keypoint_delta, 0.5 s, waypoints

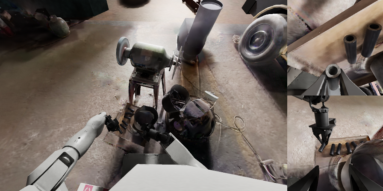R -33 825 173, -78 49 40, 45 0 89, 47. L -227 1009 214, 36 92 -17, 75 -18 63, 20. Base. Camera 1044, -1 88 47, 100 1 0

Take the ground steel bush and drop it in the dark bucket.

R500500500 L544383462517478579558483600 B500500500
